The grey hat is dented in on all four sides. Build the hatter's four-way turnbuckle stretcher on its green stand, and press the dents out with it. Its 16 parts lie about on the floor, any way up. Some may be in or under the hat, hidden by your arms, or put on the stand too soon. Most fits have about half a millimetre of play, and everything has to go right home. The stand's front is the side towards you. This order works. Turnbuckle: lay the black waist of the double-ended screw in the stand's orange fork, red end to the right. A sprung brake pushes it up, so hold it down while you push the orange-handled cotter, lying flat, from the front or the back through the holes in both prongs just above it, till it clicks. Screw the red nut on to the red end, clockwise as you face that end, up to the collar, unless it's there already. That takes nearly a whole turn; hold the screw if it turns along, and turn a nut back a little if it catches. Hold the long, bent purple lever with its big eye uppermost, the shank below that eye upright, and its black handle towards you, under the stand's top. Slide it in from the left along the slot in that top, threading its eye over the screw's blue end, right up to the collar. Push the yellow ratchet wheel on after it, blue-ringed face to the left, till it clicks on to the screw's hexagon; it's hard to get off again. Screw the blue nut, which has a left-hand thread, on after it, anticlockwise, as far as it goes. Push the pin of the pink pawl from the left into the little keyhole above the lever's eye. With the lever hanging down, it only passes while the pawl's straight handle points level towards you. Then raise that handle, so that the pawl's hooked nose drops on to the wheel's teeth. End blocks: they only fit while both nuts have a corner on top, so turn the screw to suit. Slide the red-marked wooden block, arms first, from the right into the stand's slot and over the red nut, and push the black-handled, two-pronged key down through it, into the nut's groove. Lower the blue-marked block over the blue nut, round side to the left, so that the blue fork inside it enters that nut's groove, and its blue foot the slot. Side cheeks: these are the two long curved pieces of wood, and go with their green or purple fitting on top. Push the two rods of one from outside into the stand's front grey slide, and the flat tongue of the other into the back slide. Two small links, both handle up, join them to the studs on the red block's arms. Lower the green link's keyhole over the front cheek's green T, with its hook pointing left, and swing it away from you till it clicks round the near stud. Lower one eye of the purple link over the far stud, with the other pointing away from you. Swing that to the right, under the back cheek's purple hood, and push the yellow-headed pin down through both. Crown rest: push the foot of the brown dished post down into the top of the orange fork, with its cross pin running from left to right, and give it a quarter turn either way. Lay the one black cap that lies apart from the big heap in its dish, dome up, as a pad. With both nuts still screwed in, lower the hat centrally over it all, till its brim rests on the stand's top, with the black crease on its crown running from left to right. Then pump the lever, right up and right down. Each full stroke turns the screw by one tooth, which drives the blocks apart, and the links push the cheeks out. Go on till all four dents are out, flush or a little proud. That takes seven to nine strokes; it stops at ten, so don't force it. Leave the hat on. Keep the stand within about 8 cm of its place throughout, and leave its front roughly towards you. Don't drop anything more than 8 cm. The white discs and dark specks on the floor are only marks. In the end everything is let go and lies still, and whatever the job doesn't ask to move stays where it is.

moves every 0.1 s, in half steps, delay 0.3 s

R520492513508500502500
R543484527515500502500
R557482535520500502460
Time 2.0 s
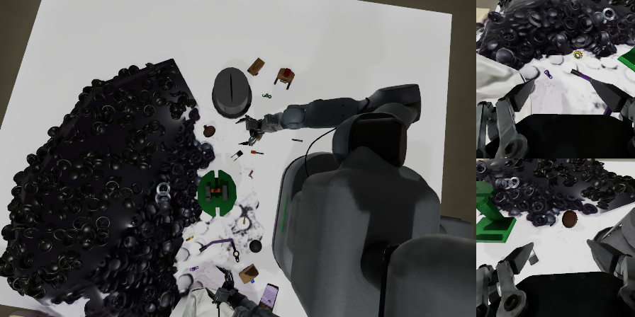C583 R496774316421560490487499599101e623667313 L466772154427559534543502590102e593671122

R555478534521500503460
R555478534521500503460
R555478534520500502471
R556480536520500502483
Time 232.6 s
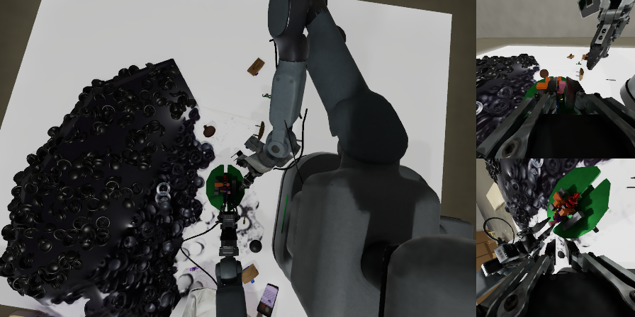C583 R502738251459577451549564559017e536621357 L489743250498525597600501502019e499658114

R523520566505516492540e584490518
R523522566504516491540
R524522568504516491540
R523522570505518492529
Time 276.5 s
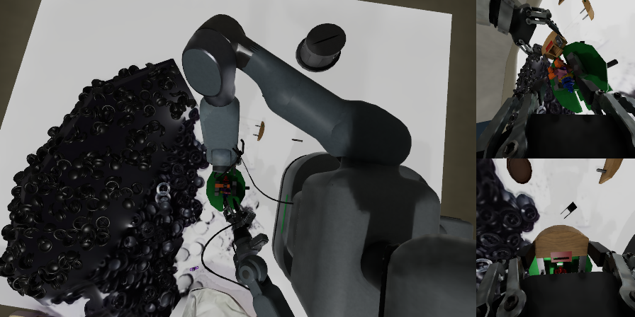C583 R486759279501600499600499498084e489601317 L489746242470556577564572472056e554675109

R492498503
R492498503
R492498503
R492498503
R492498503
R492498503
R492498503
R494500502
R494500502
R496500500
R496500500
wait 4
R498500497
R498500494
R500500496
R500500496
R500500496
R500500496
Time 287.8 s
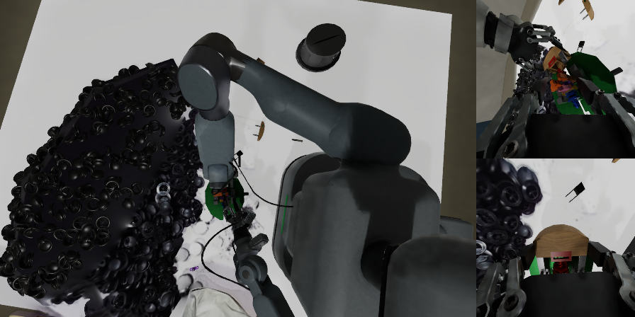C583 R483759264500600497600500505084e486605312 L489746242470556577564572472056e554675109

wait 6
R500498493
R501498487
R502498480
R501498478
R502498480
R501498483
R502498485
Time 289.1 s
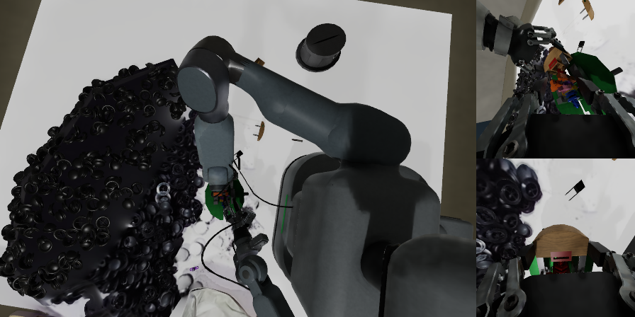C583 R483759263500600497600500505084e485606311 L489746242470556577564572472056e554675109

R502498485
R502498485
R502498485
R501498490
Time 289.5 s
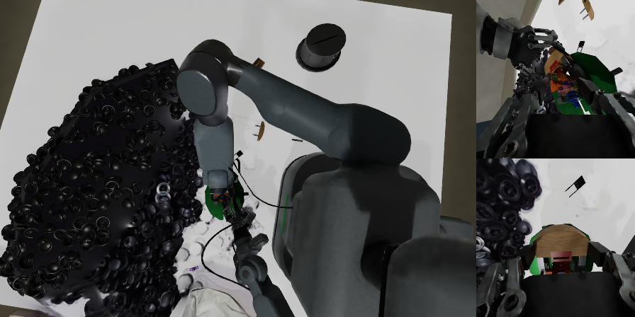C583 R483759260500600497600500505084e485607309 L489746242470556577564572472056e554675109

R501498494
R502498496
R502498496
R502498496
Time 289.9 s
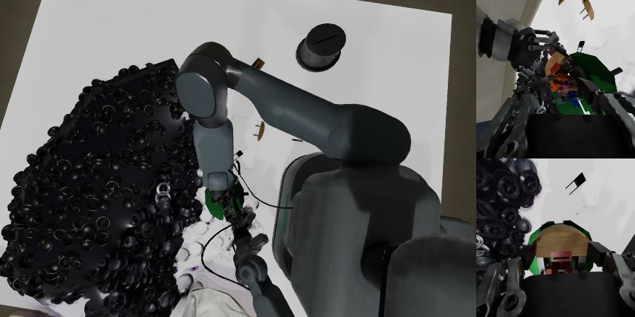C583 R483759258500600497600500505084e484607309 L489746242470556577564572472056e554675109

R501498497
R501498497
R501498497
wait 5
R501500490
R502500485501500502490
R502500480
R502500480
R502500480
R501502478
R502502480
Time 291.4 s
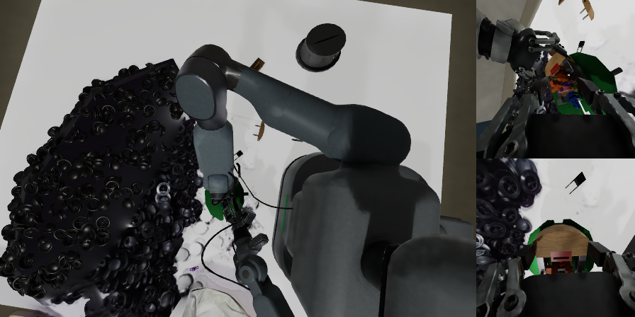C583 R483759257500600498600500504084e484608308 L489746242470556577564572472056e554675109

R502500485
R502500485
R501502487
R501502494
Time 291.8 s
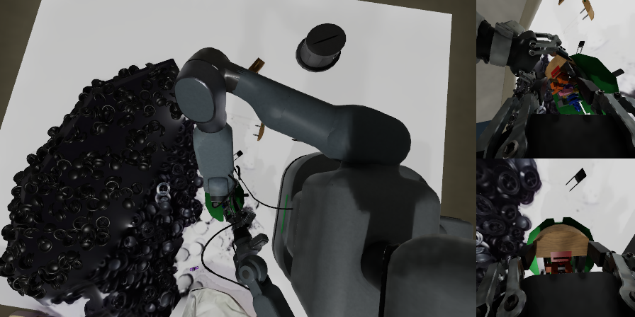C583 R483759255499600498600501505084e483608307 L489746242470556577564572472056e554675109

R502500496
R502500496
R501500494
R501500494
R502500496
R502500496
R501500494
R501500494
R502500496
R502500496
R501500497
hold
R499500498
R498500497
R500500496
R501502494
R501500494
R504500495
R503498493
R503496493
R500496493
R497498492e496496486
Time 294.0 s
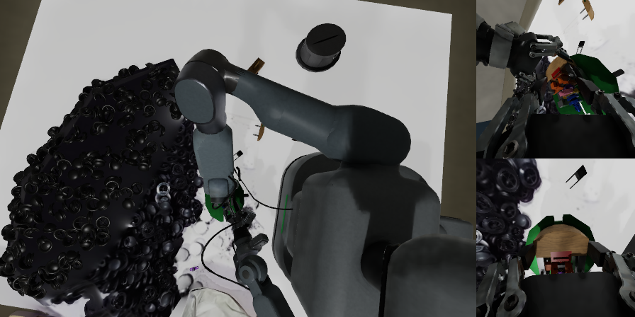C583 R483759254499600498600501505084e483609306 L489746242470556577564572472056e554675109

R499500491e496498486
R498502494
R500502493
R503502493
R505500492
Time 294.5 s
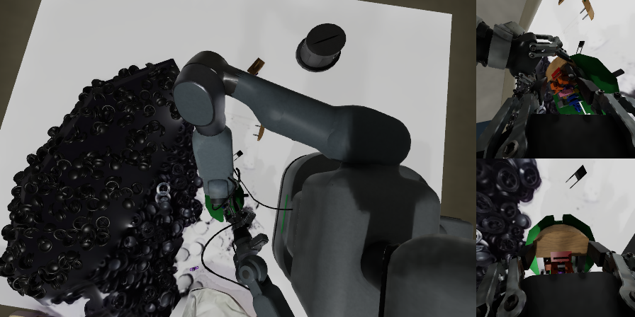C583 R483759253500600498600501505084e483608305 L489746242470556577564572472056e554675109

R504498491
R502496492
R501496490
R501498490
R501500490
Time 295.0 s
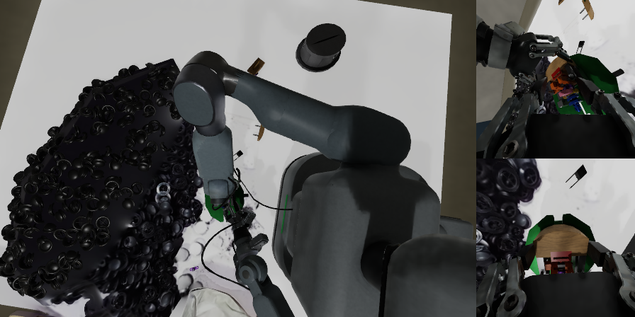C583 R483759253499600498600501504084e483608305 L489746242470556577564572472056e554675109

R501500490
R501500490
R501500490
R501500490
R501500490
R501500490
R501500490
R501500490
R501500490
R501500490
R501500490
R501500490
R501500490
R501500494500500500490
R501500497
R498500497
R495498496
R498502494
R500504493
R503502493
R505500492
R504496491
R502494492
R499496491
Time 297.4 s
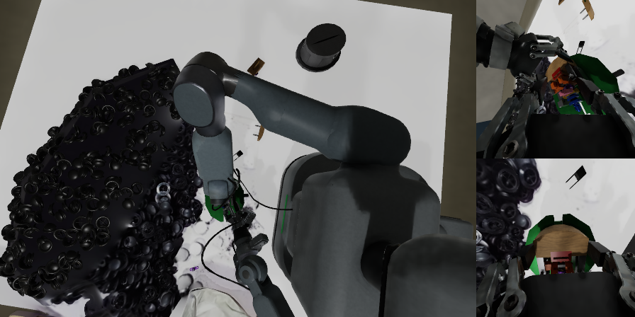C583 R483759254499600499600501504084e482608304 L489746242470556577564572472056e554675109

R496496490
R498500489
R497502488
R500502488
R504502488
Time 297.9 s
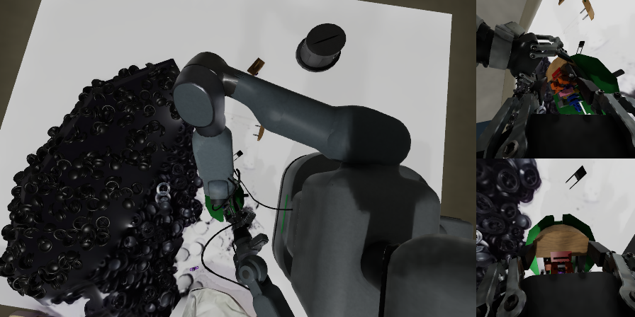C583 R483759254499600499600501504084e482608304 L489746242470556577564572472056e554675109

R504498488
R506496487
R503494486
R500494486
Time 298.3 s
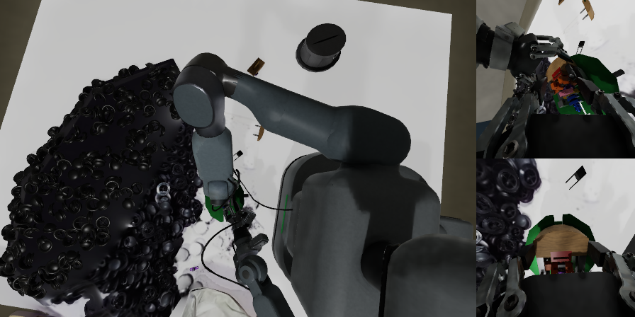C583 R483759253499600499600501504084e482608304 L489746242470556577564572472056e554675109

R500496486
R500498486
R500498486
R500498486
R500498486
R500498486
R500498486
R500498486
R500498486
R500498486
R500498486
R500498486
R500498486
R500498486
R500498486
R502498492499498498490
R501498497
R498498497
R495498496
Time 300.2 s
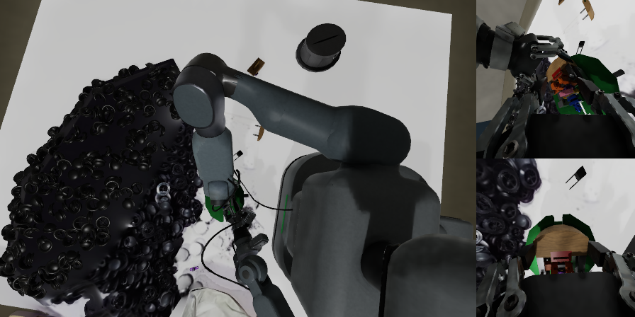C583 R483759253499600500600501504084e482608304 L489746242470556577564572472056e554675109

R497502495
R501504494
R504502495
R507500493
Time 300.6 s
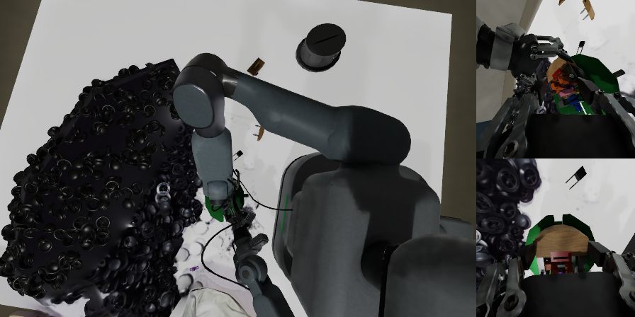C583 R483759253500600499600500505084e482608304 L488746242470556577564572472056e554675109

R505496492
R505492492
R499494491
R496496490
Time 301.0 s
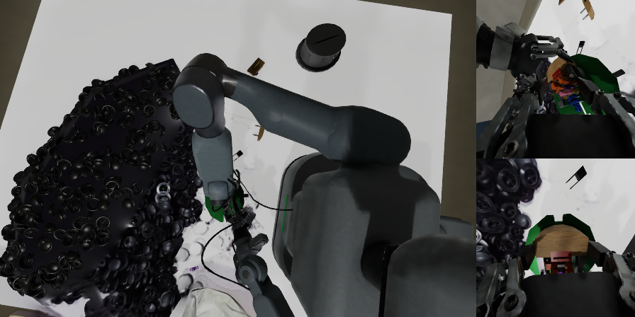C583 R483759253499600499600501505084e482608304 L489746242470556577564572472056e554675109

R496500490
R498502489
R501502490
R505504490
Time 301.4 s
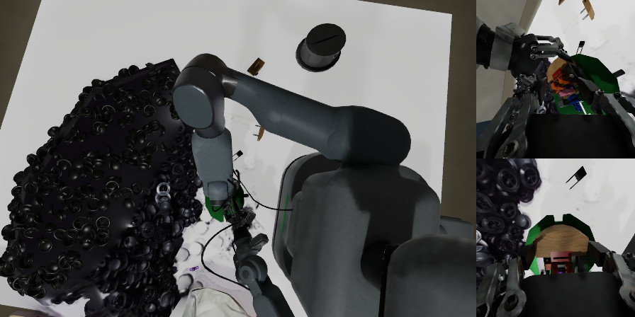C583 R483759253500600500600500505084e482608303 L489746242470556577564572472056e554675109

R507500489
R507496489
R503494486
R500492486
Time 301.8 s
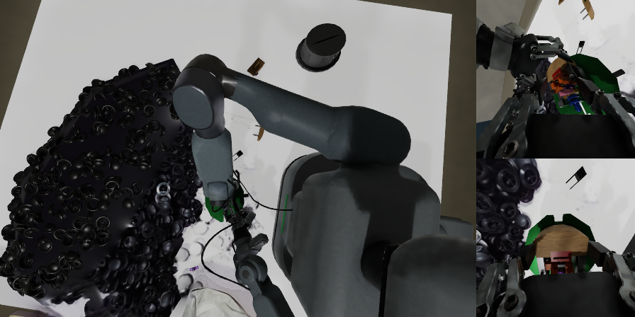C583 R483759253500600500600500505084e482608303 L489746242470556577564572472056e554675109

R500496486
R501498487
R501498487
R500498486
R500498486
R501498487
R501498487
R501498487
R501498487
R501498487
R500498486
R501498487
R501498487
R500498486
R501498487
R502498492500500500490
R501500497
R502500499
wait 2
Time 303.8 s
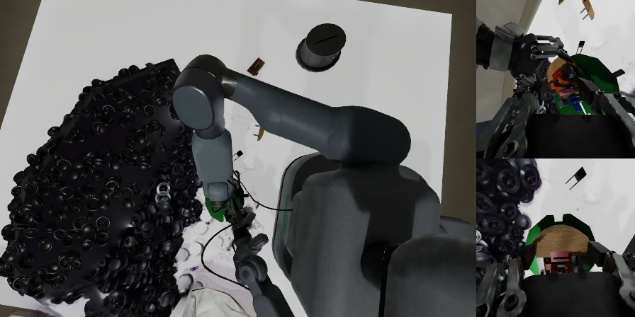C583 R483759253500600500600500505084e482608303 L489746242470556577564572472056e554675109

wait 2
L496504490499494484500
L494508480502488470500
L485502476504484469500
L485506472503484467500
L487508473503486467500
L485508472503484467500
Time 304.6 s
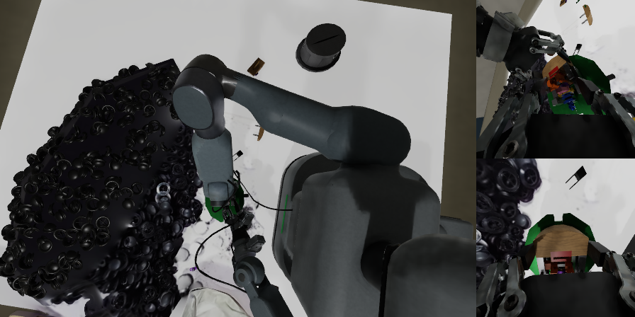C583 R483759253500600500600500505084e482608303 L489748240475560576575562477056e554675109

L483508473503484467500
L485508472503484467500
L483508473503484467500
L484506475503484467500
